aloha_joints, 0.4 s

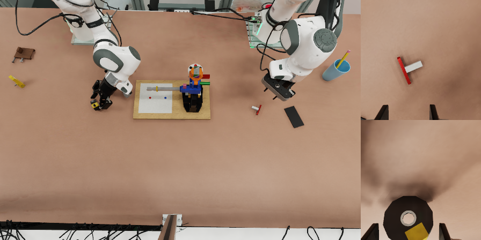R joints 37 27 -1 -133 -69 125 -24, 456 -402 41, 38 -67 -64, 87 49 1, 70. L joints 74 -19 -88 -146 -31 141 58, 433 436 133, 0 -1 -100, -75 -66 1, 50. Camera 840 27 936, -32 0 -95, -1 100 0
[1.287, -0.328, -1.532, -2.555, -0.533, 2.455, 1.017, 0.57, 0.644, 0.471, -0.020, -2.325, -1.211, 2.177, -0.413, 0.80]

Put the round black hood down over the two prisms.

[1.287, -0.328, -1.532, -2.555, -0.533, 2.455, 1.017, 0.57, 0.641, 0.469, -0.012, -2.328, -1.212, 2.174, -0.410, 0.81]
